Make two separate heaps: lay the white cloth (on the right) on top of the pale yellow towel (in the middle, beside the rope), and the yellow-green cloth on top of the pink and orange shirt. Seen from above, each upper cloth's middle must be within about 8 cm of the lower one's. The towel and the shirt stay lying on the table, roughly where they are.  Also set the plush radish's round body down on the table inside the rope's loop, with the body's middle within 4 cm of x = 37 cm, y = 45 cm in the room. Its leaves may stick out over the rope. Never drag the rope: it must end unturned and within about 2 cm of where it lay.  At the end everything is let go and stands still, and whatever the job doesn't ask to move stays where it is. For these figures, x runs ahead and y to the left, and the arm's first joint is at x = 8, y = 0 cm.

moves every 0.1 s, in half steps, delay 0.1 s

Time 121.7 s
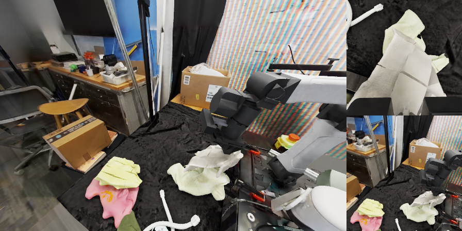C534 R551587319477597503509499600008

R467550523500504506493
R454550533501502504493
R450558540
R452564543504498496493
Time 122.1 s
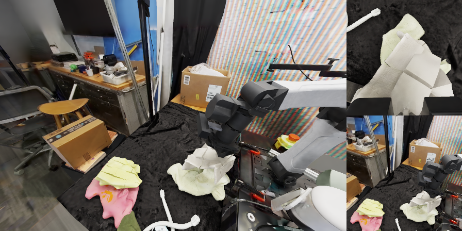C534 R547592320474596503511499599008

R457564539504496496493
R460562539
R467564538
R474564536
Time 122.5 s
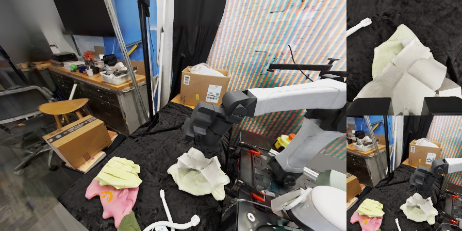C534 R537601326474596505512498599008

R490550527
R497548520502498493493
R504548516500498492493
R507550516500498492493
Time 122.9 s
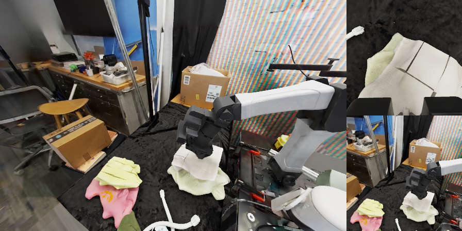C534 R532607329473596506512498599008

R511546517500498492493
R515542516500498492493
R515540513500498492493
R515540513500496492493
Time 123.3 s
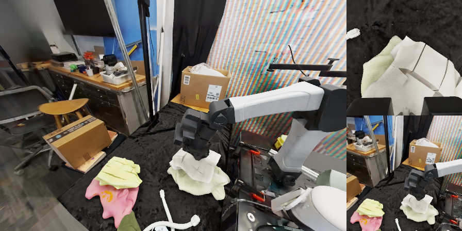C534 R530610330473596506512497599008

R518542513500496489493
R518542513500498489493
R520538512499498490493
R522530512500498492493
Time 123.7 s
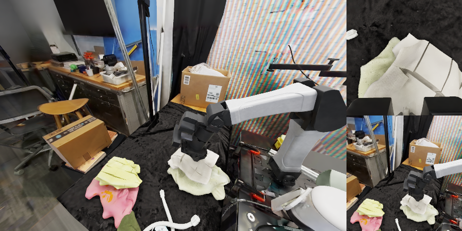C534 R528613330474596506511497599008

R524526510500498492493
R525524509499498490493
R525524509499498490493
R528524509499498490493
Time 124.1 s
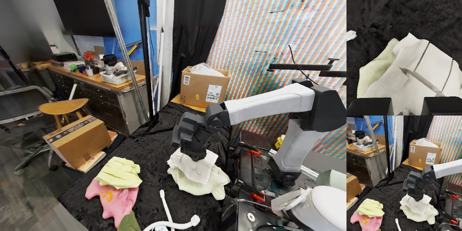C534 R528614331473596506511497599008

R525520506499498490493
R516514502499498493493
R506504500
R504500499
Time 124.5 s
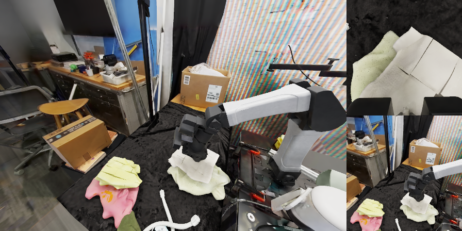C534 R531617332477597506511497599008

R504500499
R504500499
R504500499
R504500499
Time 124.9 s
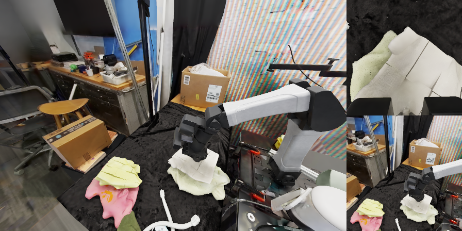C534 R531617332477597506510497599008

R504500499
R504500499
hold
hold
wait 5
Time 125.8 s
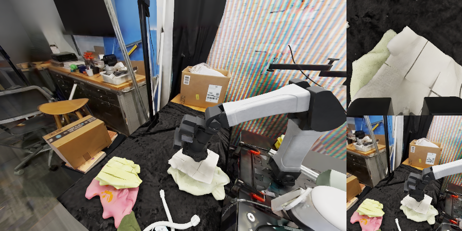C534 R531617332478597506510497599008

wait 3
R501478496
R503456492
R516450473
R522444457498500507493
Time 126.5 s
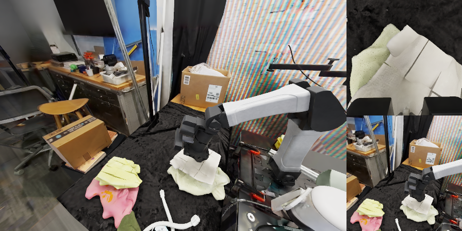C534 R534617331481598505510497599008

R522464451498500513493
R522488451498500513493
R515504466497502508493
R492518483498502510493
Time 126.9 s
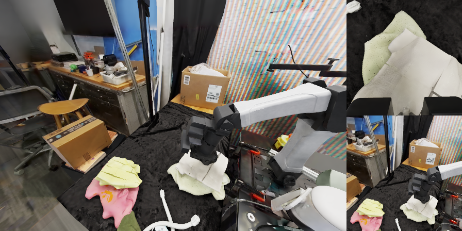C534 R540614325482598504509498600008

R475516491500502514493
R475520494501502516493
R476518492501502513493
R479518493500500511493
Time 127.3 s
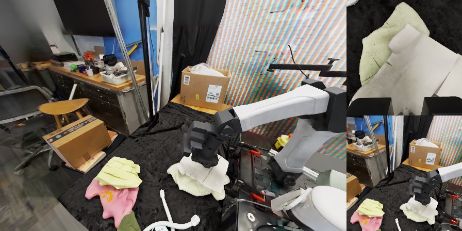C534 R541618325481598504510498599008

R482518493500500508493
R485520493500500508493
R487524493
R492526491
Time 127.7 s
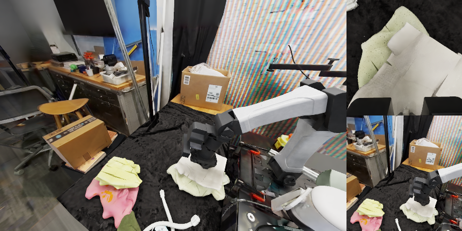C534 R539620325478598504511498599008

R495526491
R497522491
R500520492
R502518490
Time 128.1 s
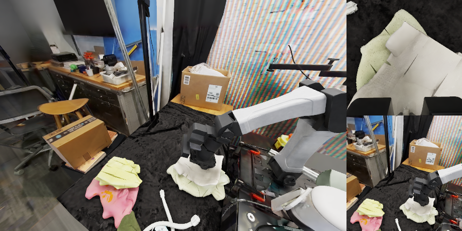C534 R538621325476597504511498599008

R502518490
R503518492
R503518492
R503518492
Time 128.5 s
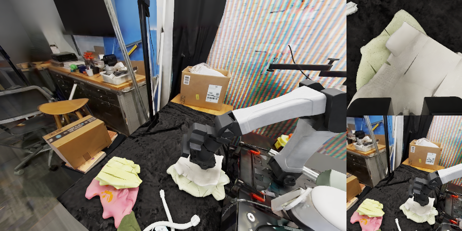C534 R538621325476597504511498599008

R504518490
R504518490
R503518492
R504516490
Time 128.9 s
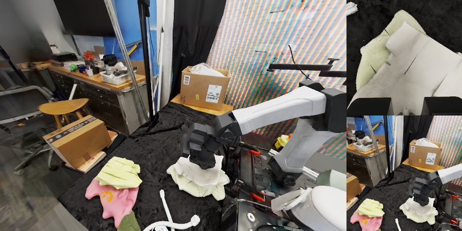C534 R538621325476597504511498599008

R504516490
R504516490
R504516490
R490516498
R473514507
R474514505
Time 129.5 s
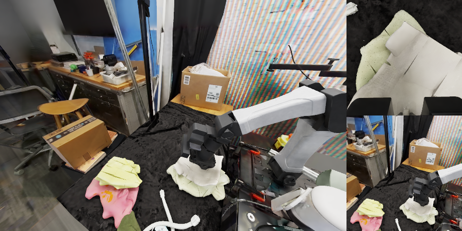C534 R537621325476597504511498599008

R466514508500500497493
R467512512
R463510513
R469508514
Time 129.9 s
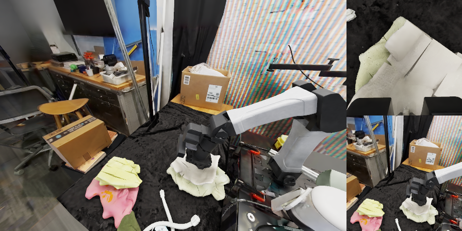C534 R534622326477597504511498599008

R470506512
R470504512
R466504513
R462504515
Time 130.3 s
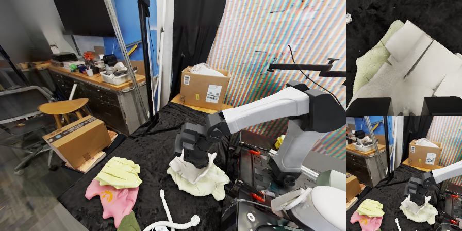C534 R533622327479598504512498599008

R457502516503496506493
R460502513503496506493
R464498509503496506493
R469496508503496506493
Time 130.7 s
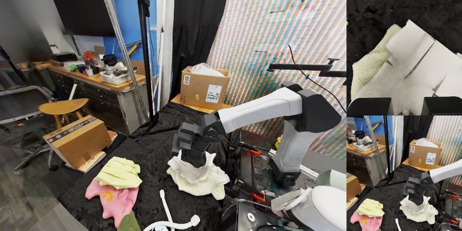C534 R531623328480598504512498599008

R472496508503496506493
R473496507503496506493
R474496505501496507493
R477496505501498507493
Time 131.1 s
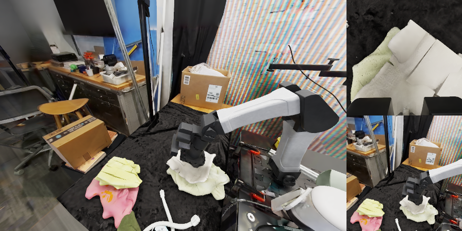C534 R529623329480598504511498599008

R483496503501498507493
R484496504
R486496503
R489498503
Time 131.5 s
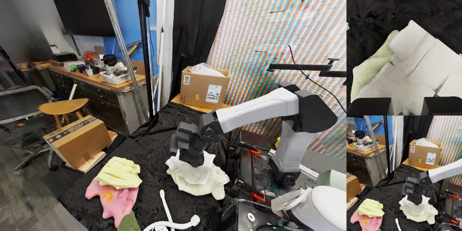C534 R528623329479598504510498599008

R490498501
R496498501
hold
hold
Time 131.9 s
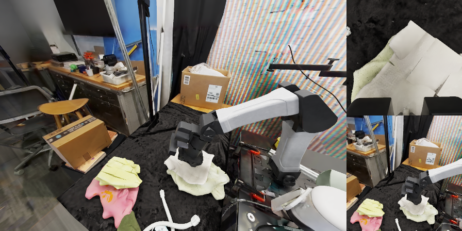C534 R527623329477597505510498599008

hold
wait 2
R504480499
R506460500
R516438496
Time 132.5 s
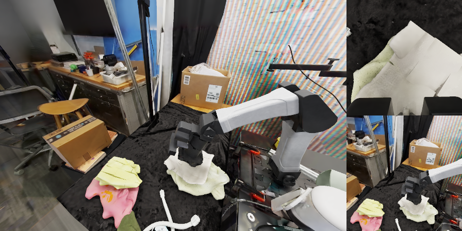C534 R526622329476597505510498599008

R531422492
R560434484
R575446477
R571462476
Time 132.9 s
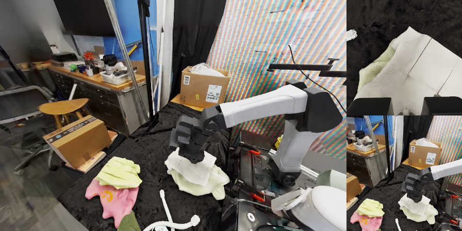C534 R527615329474597505510497599008

R570500477497500491493
R560524479496500487493
R553532480497500489493
R536522482497500494493
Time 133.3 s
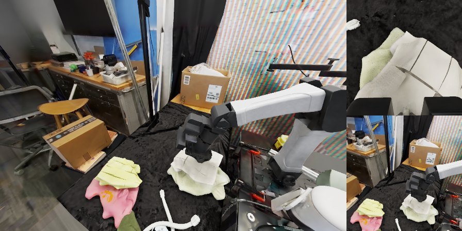C534 R533613328475597505510497599008

R522514485
R512510486
R510512487
R512514489
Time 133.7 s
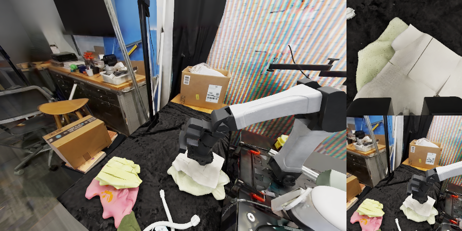C534 R536618328478597505510498599008

R513516488
R516514488
R516510488499502499528
R519506488500500497528
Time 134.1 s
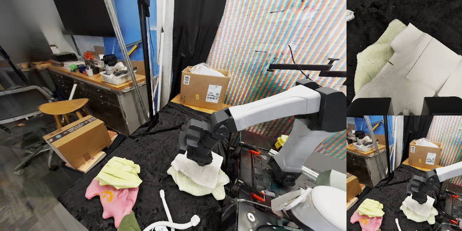C534 R535619328476597505510498599009

R520506486499500496525
R523506486
R523506486
R520504486
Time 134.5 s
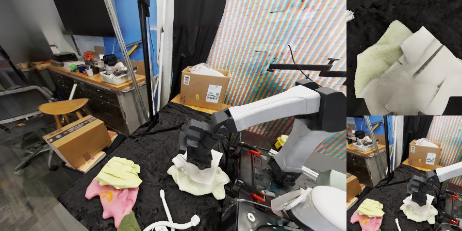C534 R535620328476597505510498599036

R519500488
R517498492
R514500495
R514500497
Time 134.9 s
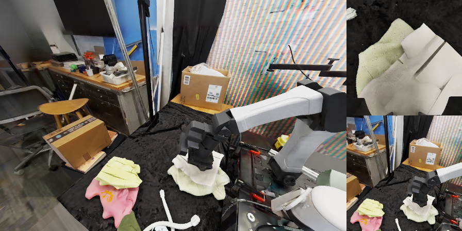C534 R536620327475597505510498599036

R513502499
R511500497
R511502497
R510500499
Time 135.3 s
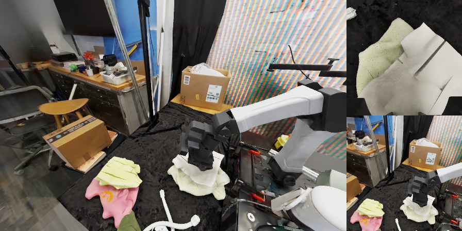C534 R536620327475597505511498599036

R510502499
R507502499
hold
hold
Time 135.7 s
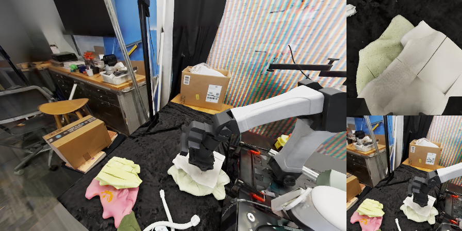C534 R537620326477597504510498599036

hold
hold
hold
R497476500501496499500
R497450500503492497500
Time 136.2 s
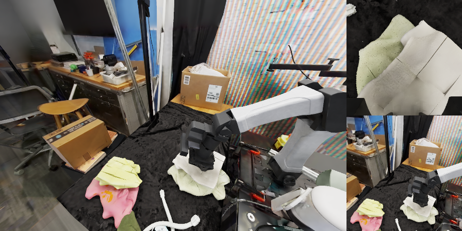C534 R537620326477597504510498599036

R490418496503482494500
R480392494506472494500
R463406491507460499500
R451432492508452500500
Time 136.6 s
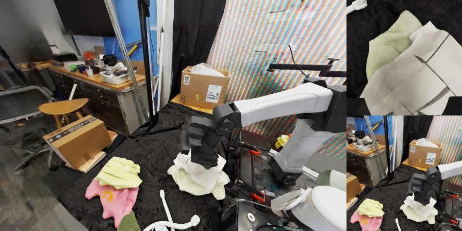C534 R539609324483598503503497600036

R446470490510448496500
R442494492510444493500
R432500493509444495500
R427496496508442500500
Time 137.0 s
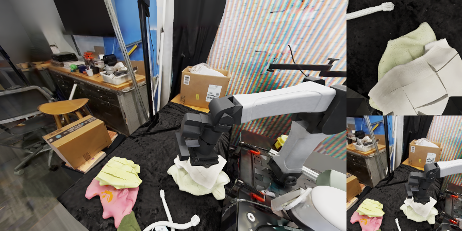C534 R535604321488599502479496598036

R419492494508442503500
R420494491507440504500
R418498490507440504500
R421502490507442504500
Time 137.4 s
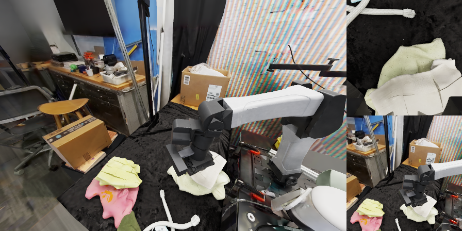C534 R529603318492600501453496588036

R432502496506456506500
R438510499504462507500
R441514502503466506500
R439518500503468506500
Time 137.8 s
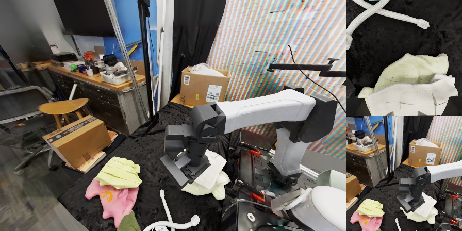C534 R525604316496600501436497577036

R436518497503470509500
R442512497503478511500
R443510499501482513500
R442512500501484513500
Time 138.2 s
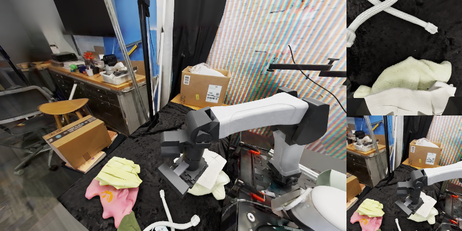C534 R524607316499600501428499569036

R441516502500482511500
R442520500501482510500
R443514499501486513500
R446508499500490514500
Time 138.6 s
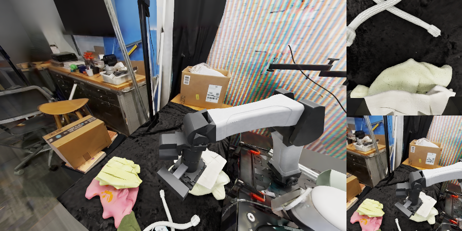C534 R523609316501600501424500565036

R448504500501492516500
R446504502500494517500
R448504500500494517500
R448504500500494517500
